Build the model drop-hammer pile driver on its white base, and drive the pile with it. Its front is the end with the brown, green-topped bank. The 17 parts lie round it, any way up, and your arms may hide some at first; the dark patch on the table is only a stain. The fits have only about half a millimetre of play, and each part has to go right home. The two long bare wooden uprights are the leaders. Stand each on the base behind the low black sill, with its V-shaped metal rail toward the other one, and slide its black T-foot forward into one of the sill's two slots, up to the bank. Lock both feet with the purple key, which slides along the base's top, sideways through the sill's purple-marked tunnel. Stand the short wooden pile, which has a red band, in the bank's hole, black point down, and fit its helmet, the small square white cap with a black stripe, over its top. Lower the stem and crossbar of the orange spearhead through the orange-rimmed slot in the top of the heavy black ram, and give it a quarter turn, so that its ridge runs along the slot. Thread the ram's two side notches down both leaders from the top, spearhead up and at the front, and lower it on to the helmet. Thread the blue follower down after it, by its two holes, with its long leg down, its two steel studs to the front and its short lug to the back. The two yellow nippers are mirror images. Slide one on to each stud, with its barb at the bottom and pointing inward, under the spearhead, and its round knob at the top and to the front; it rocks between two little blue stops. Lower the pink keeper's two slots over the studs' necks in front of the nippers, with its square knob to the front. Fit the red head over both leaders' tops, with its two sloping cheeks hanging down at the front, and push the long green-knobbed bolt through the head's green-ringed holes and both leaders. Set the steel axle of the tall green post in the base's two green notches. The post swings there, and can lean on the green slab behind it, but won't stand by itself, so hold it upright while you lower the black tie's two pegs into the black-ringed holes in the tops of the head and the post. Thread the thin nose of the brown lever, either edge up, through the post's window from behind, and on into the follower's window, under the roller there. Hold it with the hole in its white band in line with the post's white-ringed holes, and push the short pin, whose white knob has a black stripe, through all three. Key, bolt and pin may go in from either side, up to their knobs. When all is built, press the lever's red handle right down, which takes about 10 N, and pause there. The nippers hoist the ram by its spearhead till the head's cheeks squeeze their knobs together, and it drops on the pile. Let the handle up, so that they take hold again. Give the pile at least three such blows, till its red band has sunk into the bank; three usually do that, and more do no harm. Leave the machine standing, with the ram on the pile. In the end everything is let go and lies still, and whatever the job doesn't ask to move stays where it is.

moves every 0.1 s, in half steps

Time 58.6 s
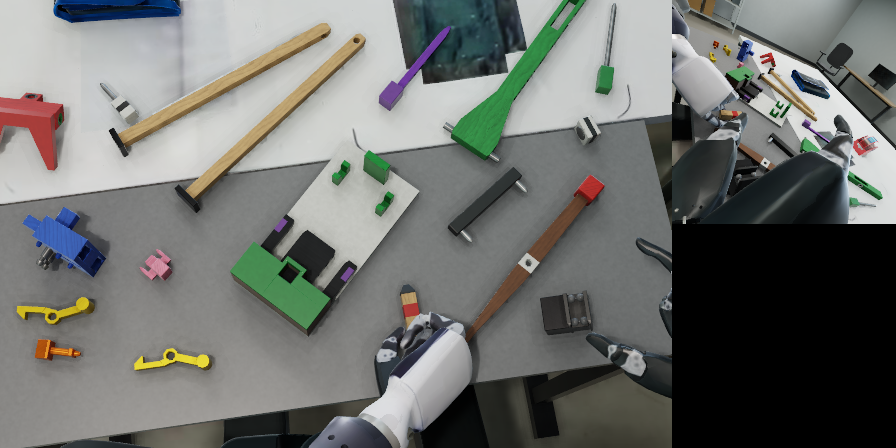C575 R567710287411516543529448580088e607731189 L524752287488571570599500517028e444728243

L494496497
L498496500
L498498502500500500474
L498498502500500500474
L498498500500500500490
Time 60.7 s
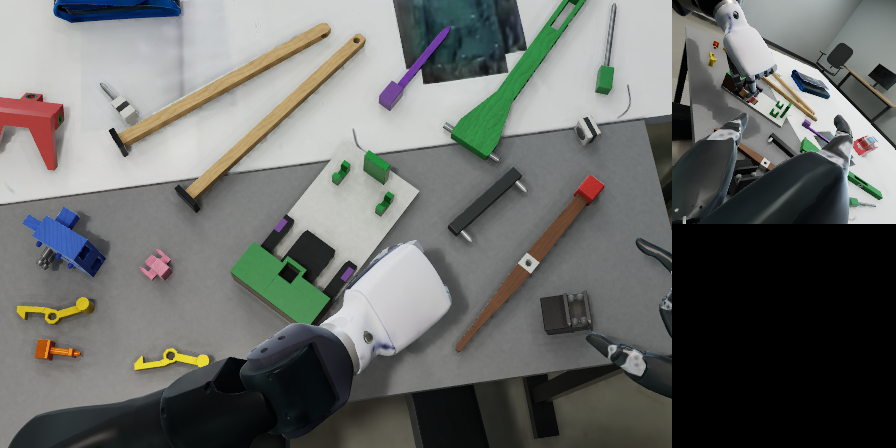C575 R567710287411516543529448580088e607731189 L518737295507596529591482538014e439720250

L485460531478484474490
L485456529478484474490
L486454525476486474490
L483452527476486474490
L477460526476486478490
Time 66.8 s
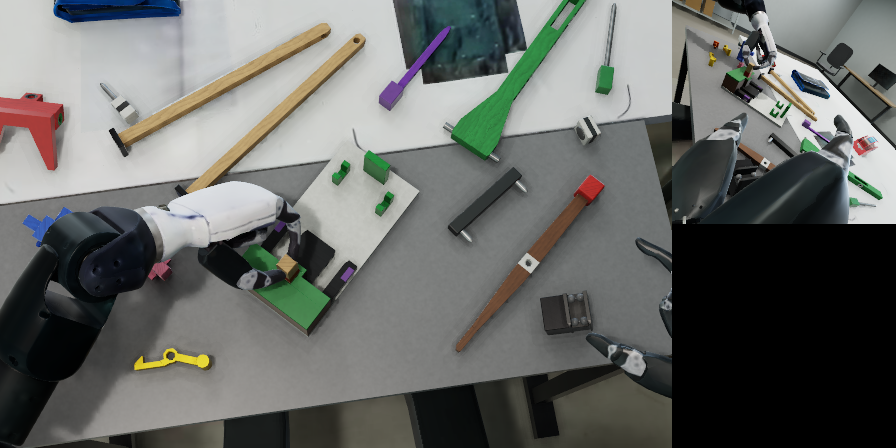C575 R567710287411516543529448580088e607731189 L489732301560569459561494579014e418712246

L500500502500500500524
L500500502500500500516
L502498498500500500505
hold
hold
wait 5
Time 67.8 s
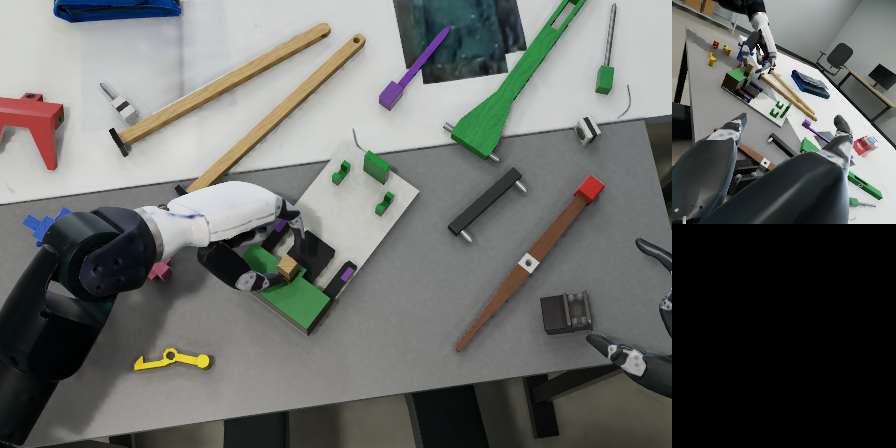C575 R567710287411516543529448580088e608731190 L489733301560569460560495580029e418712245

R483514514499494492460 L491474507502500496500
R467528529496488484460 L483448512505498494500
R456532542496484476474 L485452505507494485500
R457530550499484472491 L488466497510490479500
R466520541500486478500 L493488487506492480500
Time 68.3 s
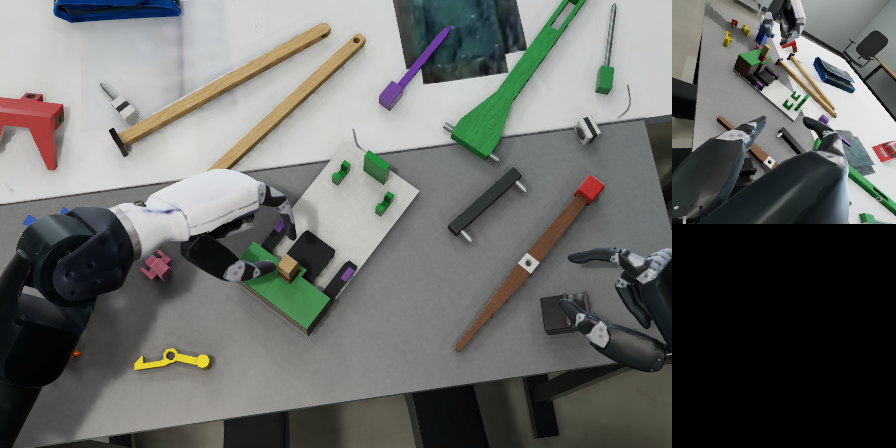C575 R558718293411531532512448585038e609731200 L487725302568565466556485582029e416713243

R470520543500486478500 L492498481506490478500
R465528549499486472500 L488494481509484473500
R474518540500490478500 L490500483506488478500
R478512544502490476500 L482502478506486480500
R473526552499488468500 L476490480508482475500
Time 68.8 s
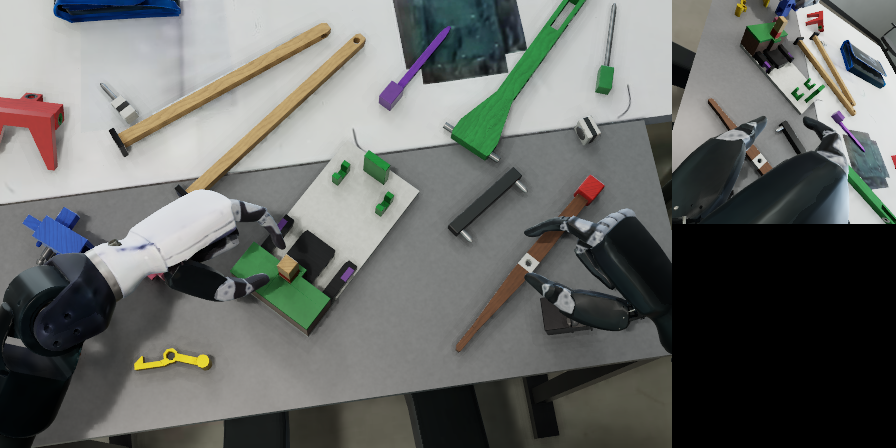C575 R551725301415548523495449586038e611730213 L485723300580555477544471585029e415720232

R474528560498486462500 L466486475511478471500
R482518565502488462500e515466598 L459494470511474473500
R492512568504490462500 L451496467509472473500
R497510570502492460500 L449498465508472475500
R505504573504496460500 L443498465506470474500
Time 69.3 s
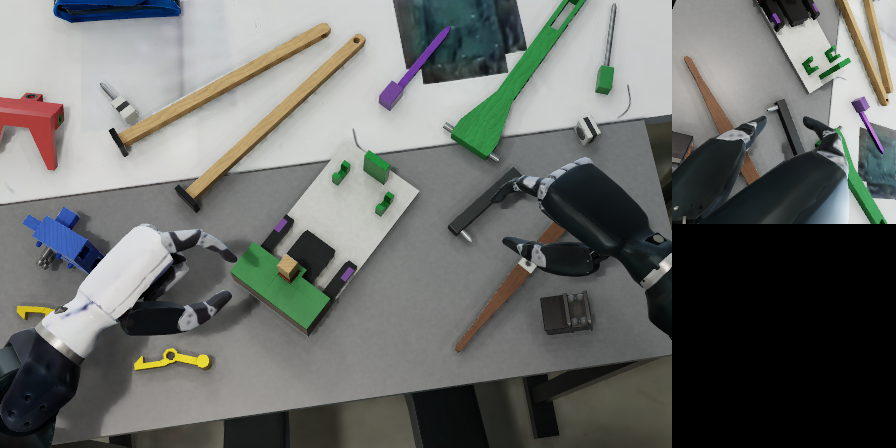C575 R547735315437577512468460586038e613723234 L473719294594534505512454588029e415728210

R507498573504498460500 L441498462506470476500
R515492572504500460500 L437500460506468478500
R520486570506500462500 L436498456506468480500
R515482552506500476500 L457502468501480486500
R518482546504502478500 L457500466503480488500
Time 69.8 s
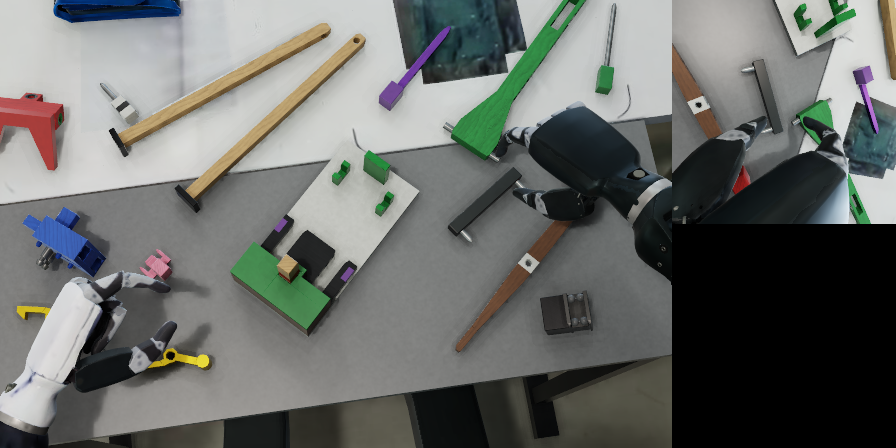C575 R550736328461591512457470585038e611715250 L460718286594520529485449585029e418732190

R526492547501504472500 L447492465507474489500
R522492542502504476500 L451494465505478490500
R525488538502504476500 L455498462503480490500
R527500531500504474500 L453492461505478490500
R525500529500504478500 L455494464505480492500
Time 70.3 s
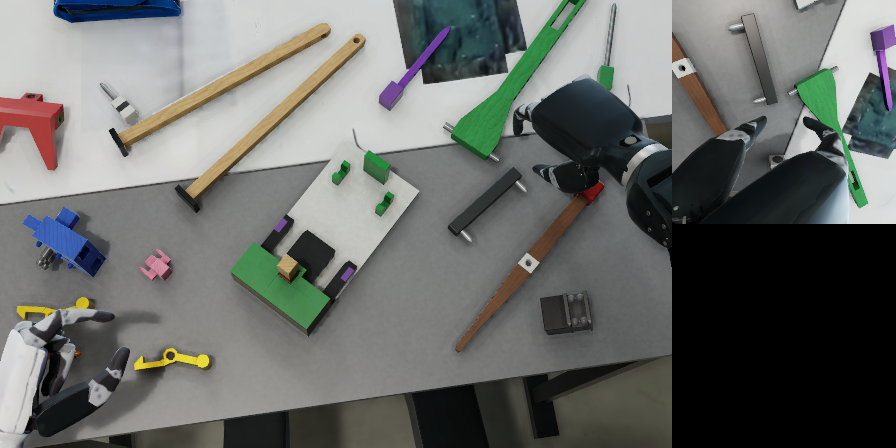C575 R555738335483598512453481586038e610709258 L448715279588511547466446577029e422732177

R516496520501504486500 L474498475502488496500
R520496520499504486500 L480496480500490496500
R524502518500504482500 L480492482502490496500
R524500518500504482500 L479494484502490496500
R519498516499504486500 L483496486502492496500
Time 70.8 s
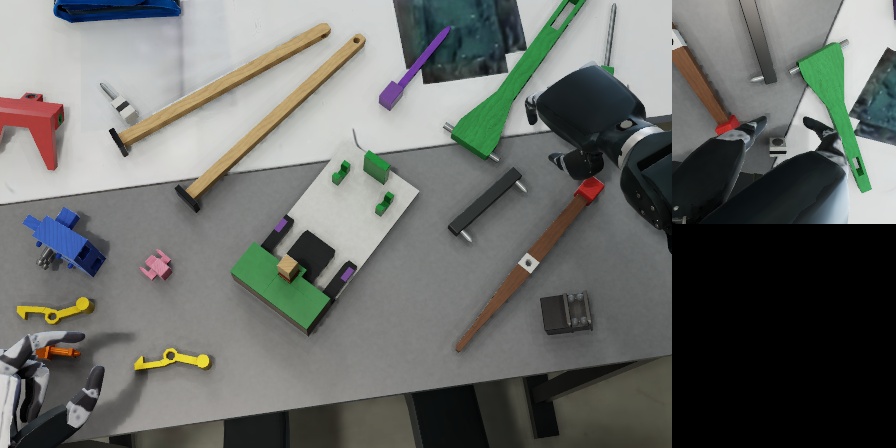C575 R560739339497599511453488588038e609706261 L443715275584509554458446573029e424731171

R515496513501504492500 L489496489
R515496511501504492500 L495496493
R515498509501504490500 L496496498
R517498510501504490500 L498496498
R517498510501504490500 L498496498
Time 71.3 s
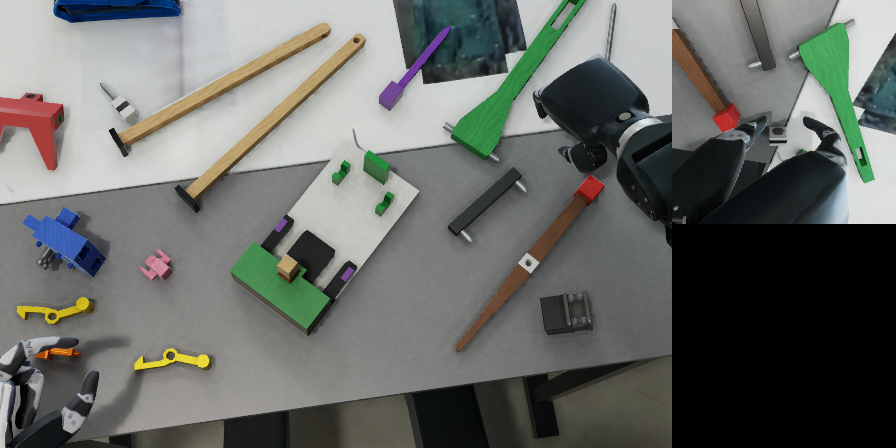C575 R563739341505599512454492589038e609704263 L442715274583508555457446573029e425731169

R513498507499502494500
R506496505 Le510506501
R504496502 Le510506501
hold
hold
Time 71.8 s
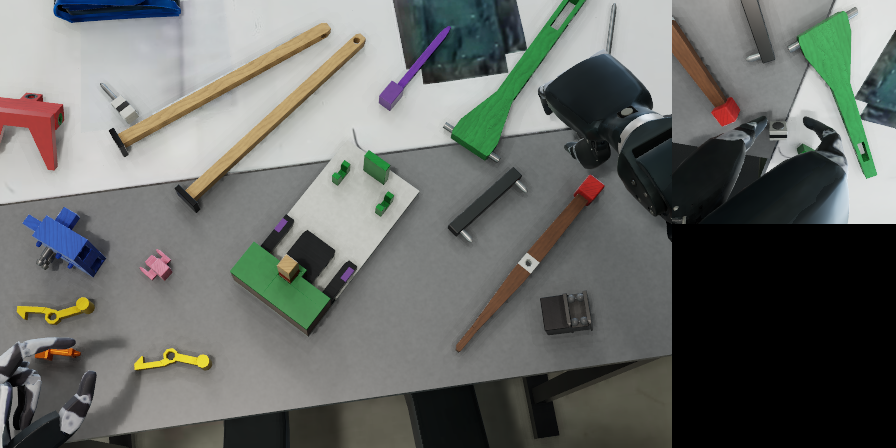C575 R564739341507599511455493589038e609703264 L442714274583507556456446572029e426731169

hold
R519502508501504490500
R537504516500506480500
R529502513501506486500
R525500514503506490500
R527508513501506488500
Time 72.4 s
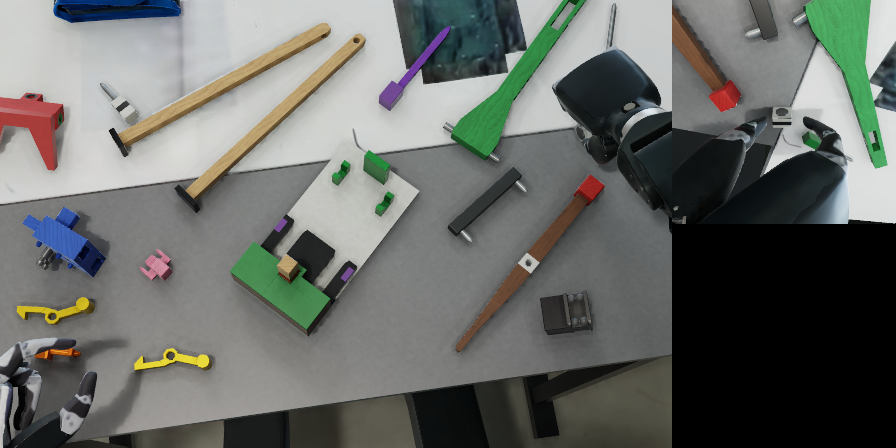C575 R570741343518598511457498590038e609702265 L442714273583507556456446572029e426731169

R527510513499506488500
R521506510501504490500
R511508507
R504514502
R502516502
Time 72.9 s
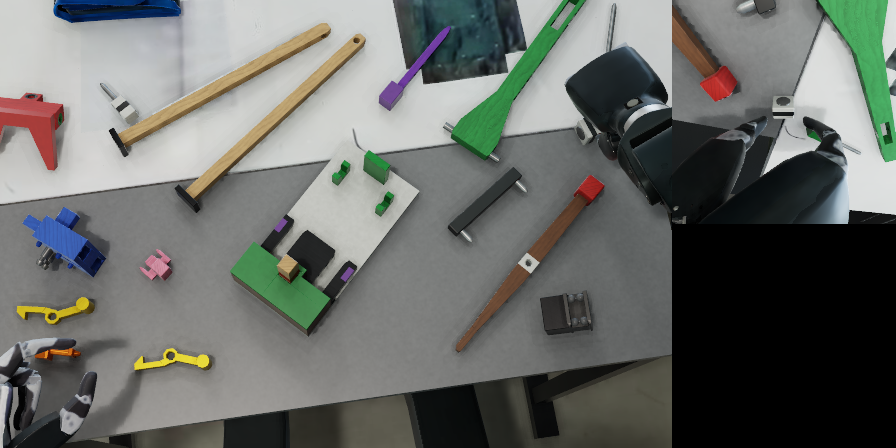C575 R574743345524597511459500591038e608701266 L442714273583507556456446572029e426731169

R500518500
R500520500
R498520498
R498514498
R496510498
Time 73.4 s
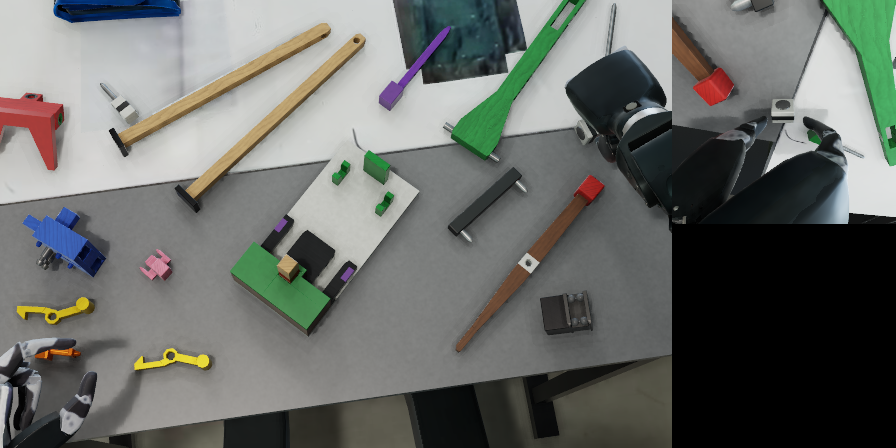C575 R574745345524597511460500592038e608702265 L442714273583507556456446572029e426731169

R498506498
R498504498
R498504500
hold
hold
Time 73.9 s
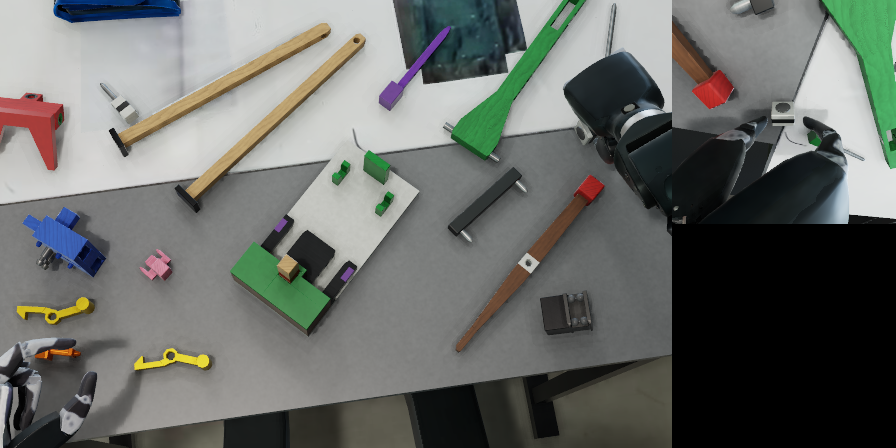C575 R574746345524597511460500592038e608702265 L442714273583507556456446572029e426731169

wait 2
R502506500
R502512500
R502514500
R502516498
R502516500498500500500
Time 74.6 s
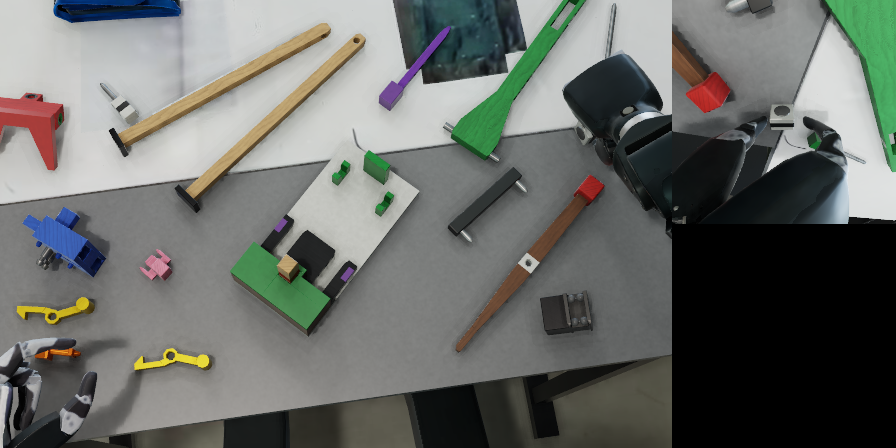C575 R574748346524596511460500591038e607703265 L442714273583507556456446572029e426731169

R502516500
R502510500
hold
hold
hold
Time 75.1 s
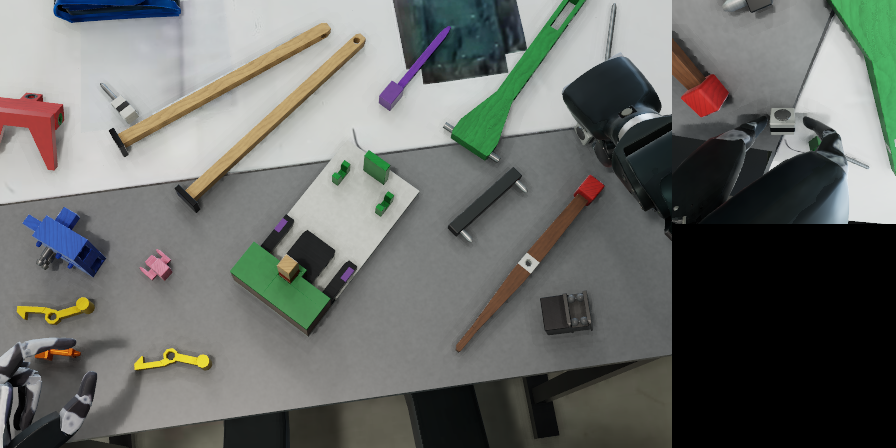C575 R575750346524597510460500591038e607704265 L442714273583507556456446572029e426731169

R500498498500500502465
R500498498500500502465
R502498498500500502481
R502500500500500500481
R502500498500500500481
hold
R498476500498500502490
R496454500
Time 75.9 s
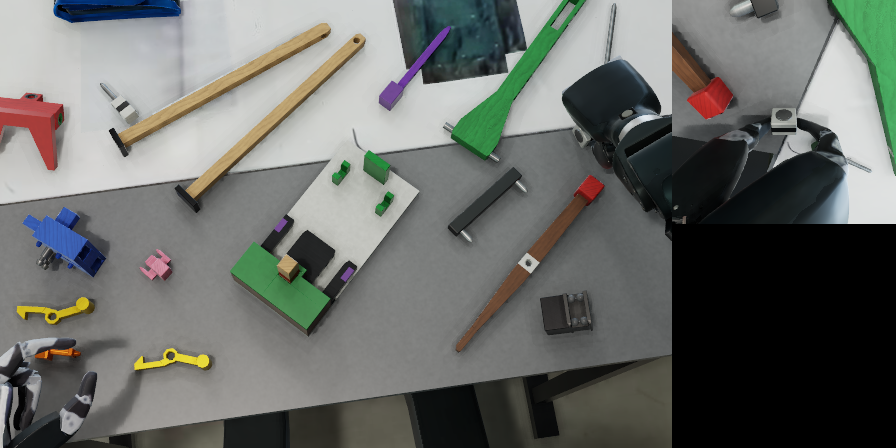C575 R574749344523597508459502591024e607703265 L442714273583507556456446572029e426731169

R470452495495496512490
R444456493492494521490
R451474491490494517490
R445486489488492517490
R429492483486490523490
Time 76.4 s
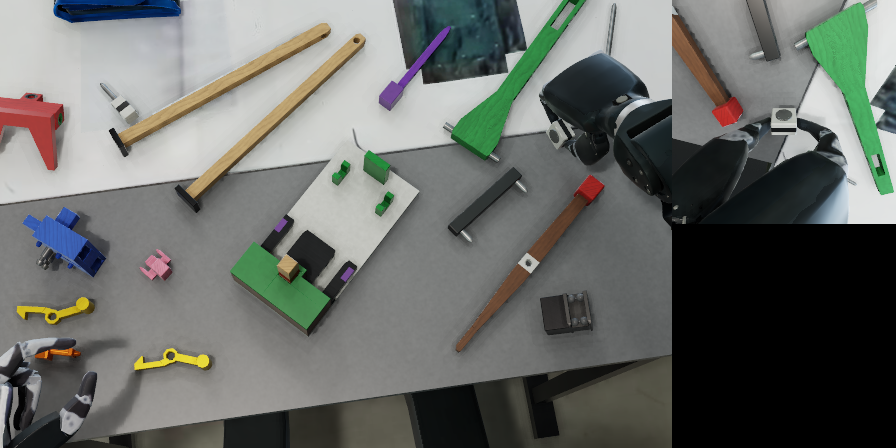C575 R564743341508600500455504589024e606702267 L442714273583507556456446572029e426731169

R439496486488492519490
R439496484488492519490
R430494479488492525490
R437494482490492521490
R438494480488490521490
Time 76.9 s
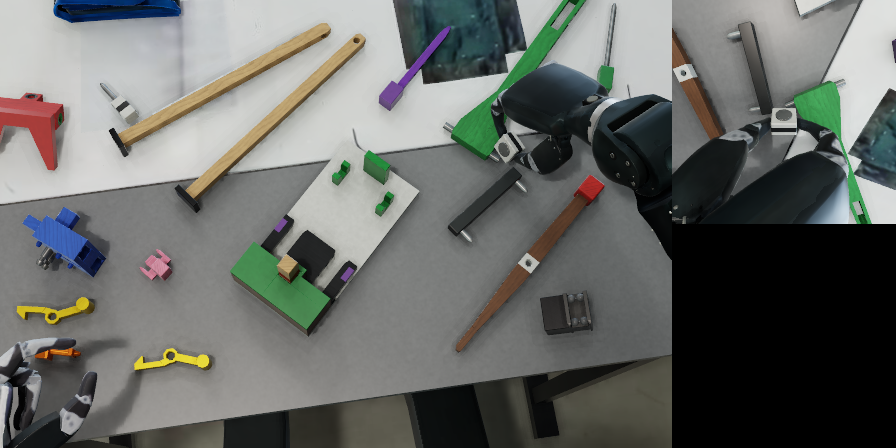C575 R549742337490599489448504585024e601704269 L442714273583507556456446572030e426731169

R432490476486490525490
R440488480490492521490
R438484480490490521490
R434480476486488525490
R444482481488490519490
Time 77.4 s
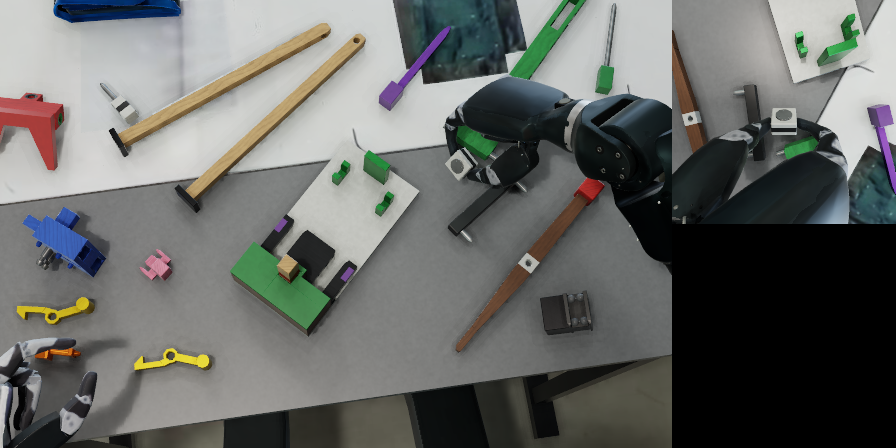C575 R536739331472593477441502581024e596706270 L442714273583507556456446572030e426731169

R442480478490490521490
R434474474488488525490
R446480477488490519490
R446482475486492519490e481500508
R439478468484490525490e479502508
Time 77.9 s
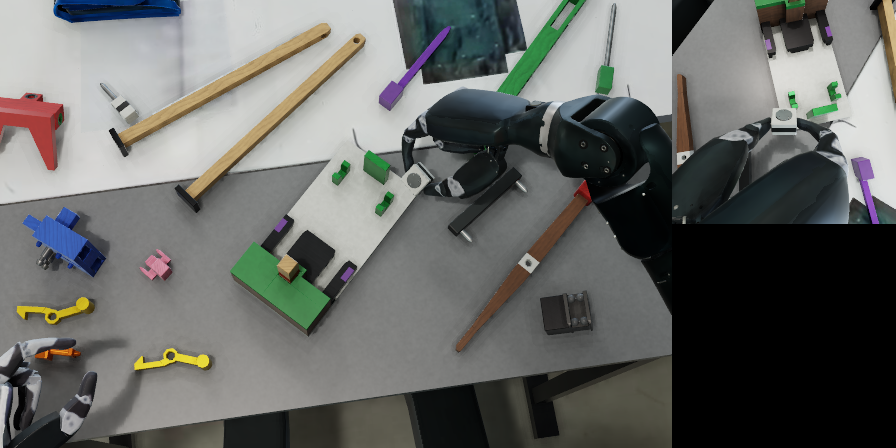C575 R523734325457583464435500576024e591708271 L442714273583507556456446572030e426731169

R454484478488492517490
R452486475484492517490
R441484466478490522490
R450488473484492517490
R448488471482492516490
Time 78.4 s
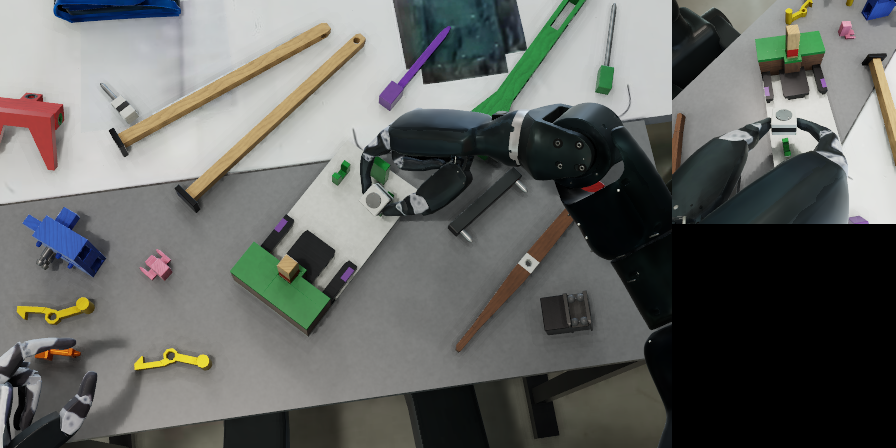C575 R512731318448569450431500572024e585710272 L442714273583507556456446572030e426731169

R443484463476490522490
R456490472483492514490e480502504
R455490470480492516490e478504502
R451484465476492520490
R445478461474490524490
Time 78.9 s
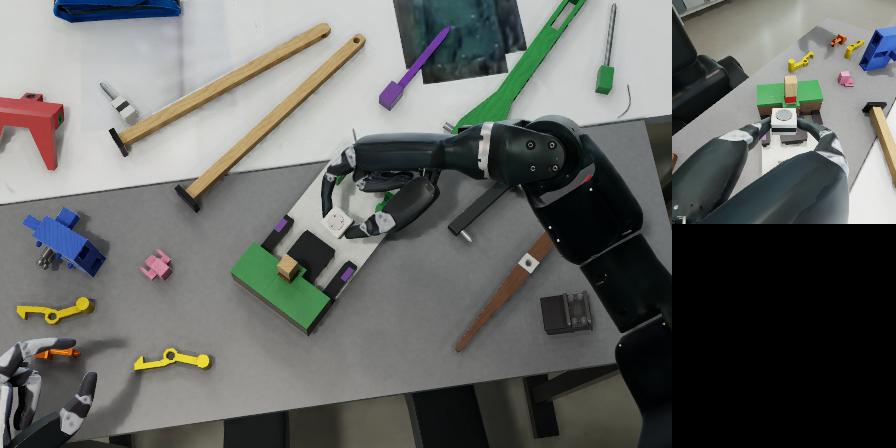C575 R501728310442549435426501567024e579712272 L442714273583507556456446572030e426731169

R446480459476488522490
R457488468481490514490
R464492473485492513490
R470490477485494513490e482502500
R474492479487494513490e486500501
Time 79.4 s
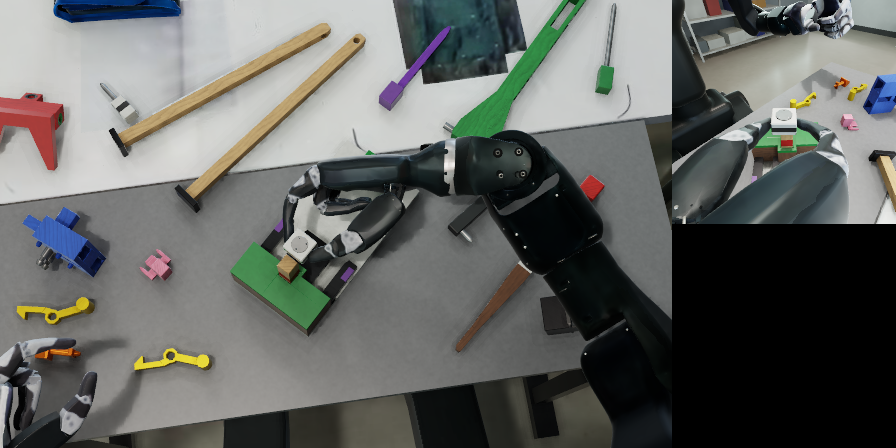C575 R493725303442530425421501562024e572714271 L442714273583507556456446572030e426731169

R481496486491496507490
R489494493495498506490
R492502495
R496510498
R496512498
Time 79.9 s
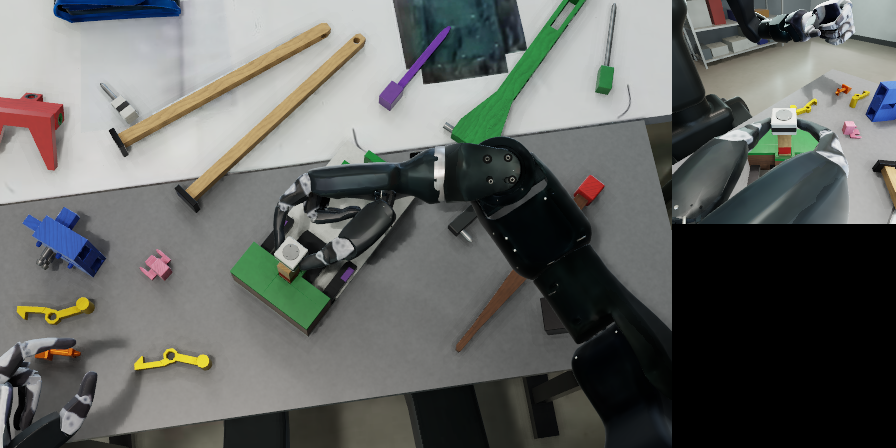C575 R491725302441526423421500561024e570715271 L442714273583507556456446572030e426731169

R496514498498498502490
R496514498
R496508498
R496500496
hold
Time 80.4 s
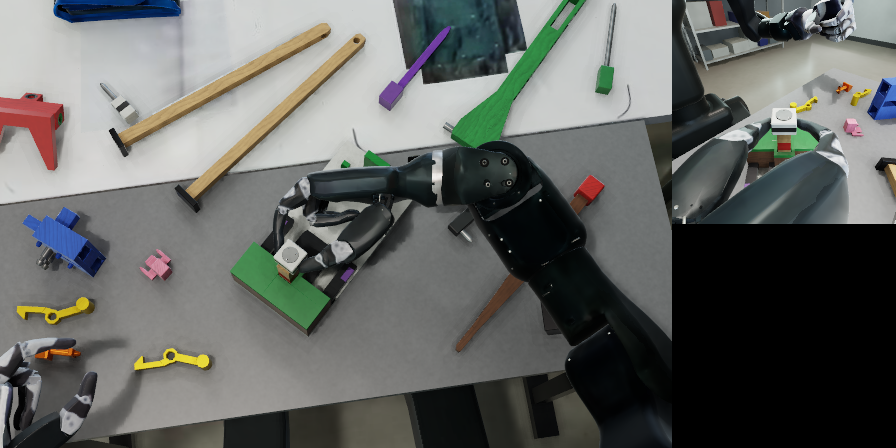C575 R491728302442525423420500560024e569715270 L442714273583507556456446572030e426731169

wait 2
R496498498498498500490
R492498495
R490498497496498500490
R492500497
R494504497
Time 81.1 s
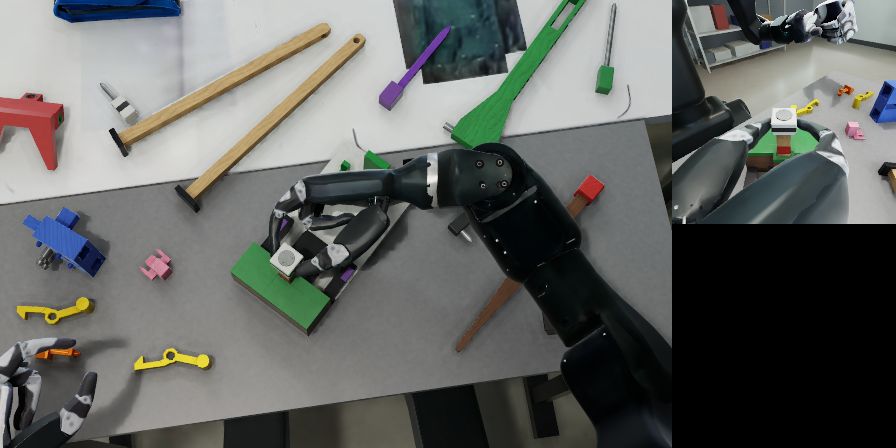C575 R490728301442524422420501560024e568716270 L442714273583507556456446572030e426731169

R498506500
R498508500
R500512500
R500500500
R500500500500500500490
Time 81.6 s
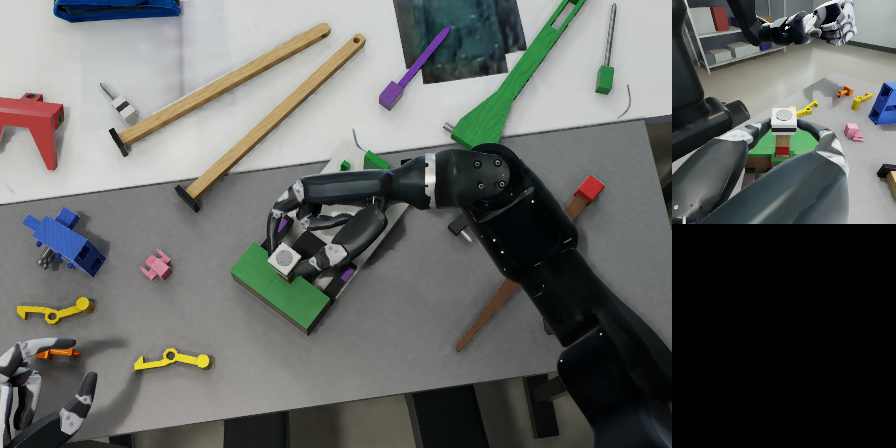C575 R489728301442523422420500560024e567716270 L442714273583507556456446572030e426731169

hold
hold
hold
hold
R500502500
R500504500
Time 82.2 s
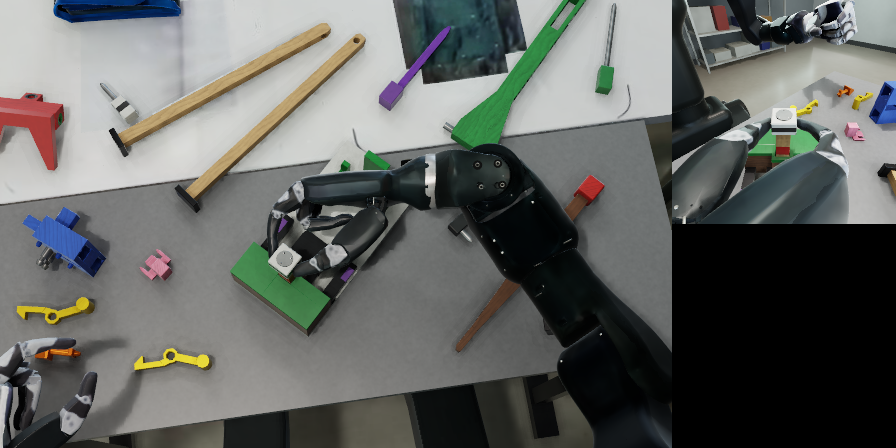C575 R489728301442523422420500560024e567716270 L442714273583507556456446572030e426731169

R500508500
R500508498
R498510498
R498512498
R500516500498500498490
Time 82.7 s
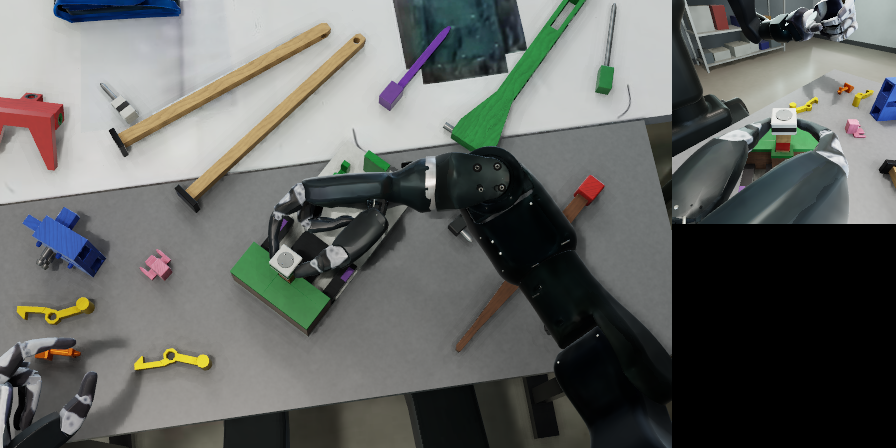C575 R489730301442523422420500560024e566716270 L442714273583507556456446572030e426731169

R498516500
R498510498
R500500500500500500490
hold
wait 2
R500502500500500500524
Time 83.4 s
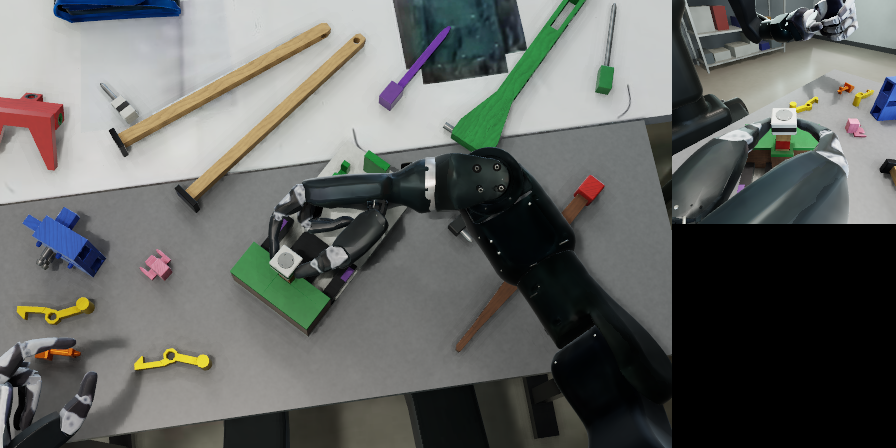C575 R489731301442522422420500560024e566716270 L442714273583507556456446572030e426731169

R500502500500500500524
R500500500500500500517
R500500500500500500505
hold
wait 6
R504478502500502500500
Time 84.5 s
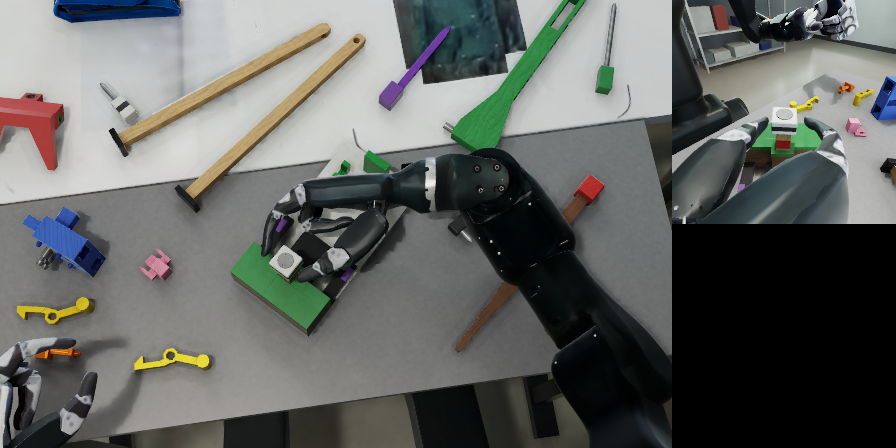C575 R489731301442522422420500560038e567716270 L442714273583507556456446572030e426731169

R508456505500504500500
R537462514506514503500
R566476524510526505500
R570498521506524501500
R577514515506524497500
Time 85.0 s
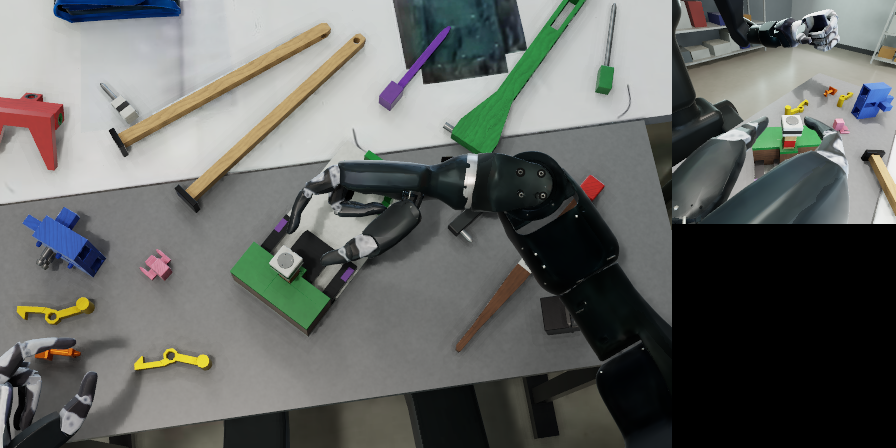C575 R497723304431524431429494570038e578719266 L442714273583507556456446572030e426731169

R579512515508526497500
R577512515508526497500
R581516514509526493514
R583514510511526493514
R579510509509524493509
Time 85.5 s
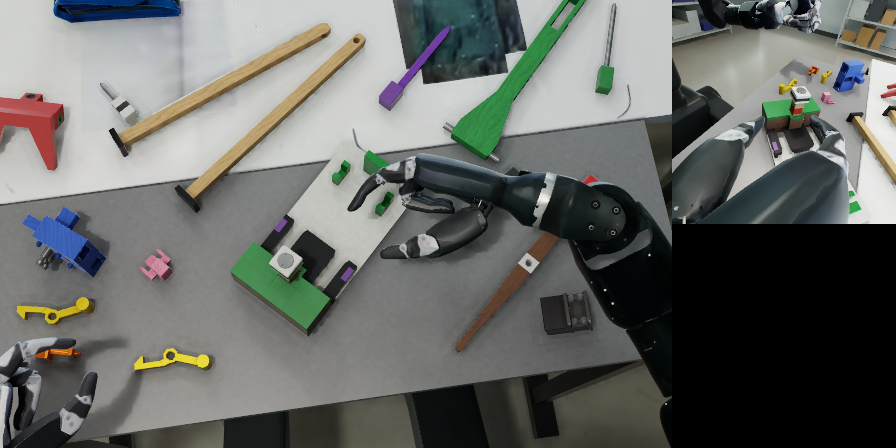C575 R513724308419531450444488582049e593722256 L442714273583507556456446572030e426731169

R582510506509524491500
R584508504511526489500
R578506503511524491500
R578508499509524489500
R581504498511524487500
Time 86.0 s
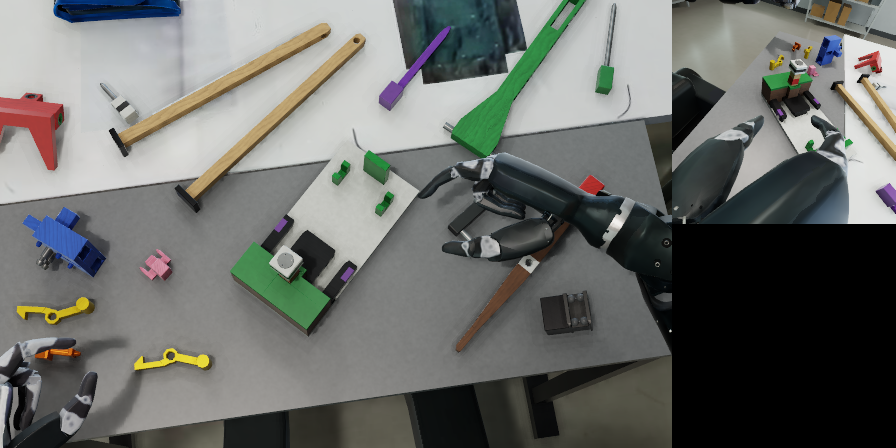C575 R530723310413541471461482590050e606722246 L442714273583507556456446572030e426731169

R575502497509522489500
R575502493509522487500
R579500491511522485500
R571498489511520487500
R572498487509520485500e541490446
